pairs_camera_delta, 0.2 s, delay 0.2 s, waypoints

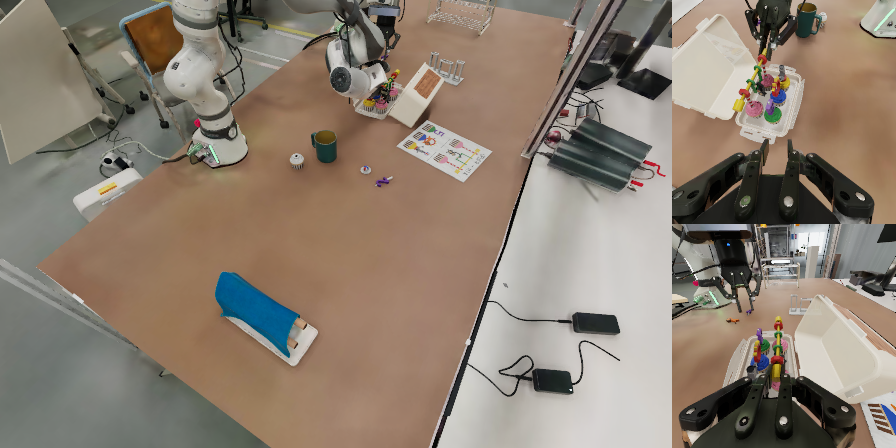R 172 -515 1297, 46 -24 86, 84 42 -33, 17. L 191 -713 1422, -11 91 41, -97 -19 16, 33. Camera 858, -3 -59 -81

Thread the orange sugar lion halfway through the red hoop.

R: position x=+0 y=+1 z=+1 rotation rx=-0.6 ry=-0.1 rz=+0.4 grip=+17 | L: position x=-5 y=-24 z=+17 rotation rx=+12.6 ry=-11.6 rz=-6.2 grip=-1
